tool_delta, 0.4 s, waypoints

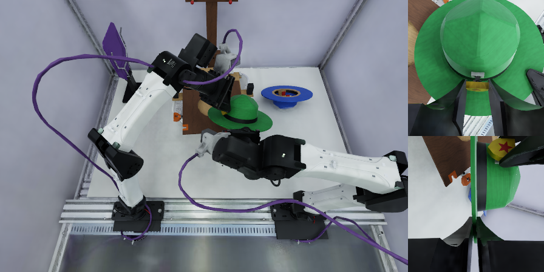R 104 553 312, -16 51 84, 14 -83 53, 4. L 49 540 398, 68 71 18, 58 -36 -73, 28. Camera 842, -3 88 47, 100 4 0

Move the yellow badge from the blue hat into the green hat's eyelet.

R501498500502501500496 L500499508500501500472
